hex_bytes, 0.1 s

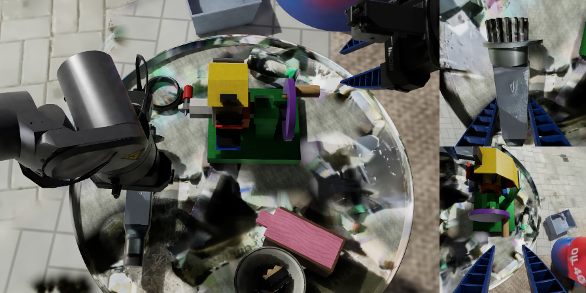R 189 599 393, -53 83 20, 3 -21 98, 42. L -129 750 262, 0 100 5, 100 0 -3, 41. Camera 797, 0 91 41, 100 0 0

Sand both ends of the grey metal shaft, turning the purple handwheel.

806806802800800800973801801815800800800FFF
